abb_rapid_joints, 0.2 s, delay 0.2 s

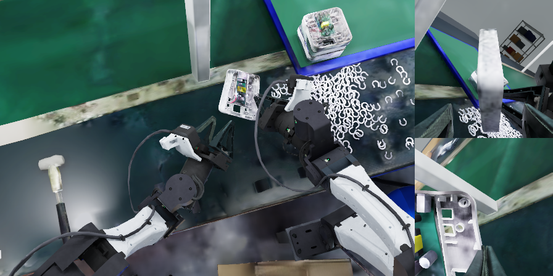R joints 13 62 28 8 -7 44, 334 -211 155, 84 32 -44, -6 -75 -65, 2. L joints -61 109 46 65 -19 -39, 291 -104 183, 74 -67 2, -53 -56 64, 56. Camera 56 -10 1047, 24 -7 -97, -27 -96 0
T_ROB_R: MoveAbsJ [12.9,62.4,27.6,8.1,-6.9,43.5], vmax, fine, tool0;
T_ROB_R: g_MoveTo 1.7;
T_ROB_L: MoveAbsJ [-61.0,108.8,45.8,64.7,-18.5,-39.1], vmax, fine, tool0;
T_ROB_L: g_MoveTo 55.8;

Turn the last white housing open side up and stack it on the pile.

T_ROB_R: MoveAbsJ [-5.3,77.4,48.7,-10.0,-14.1,19.6], vmax, fine, tool0;
T_ROB_R: g_MoveTo 0.0;
T_ROB_L: MoveAbsJ [-63.6,103.3,37.4,68.6,-21.5,-39.0], vmax, fine, tool0;
T_ROB_L: g_MoveTo 56.4;
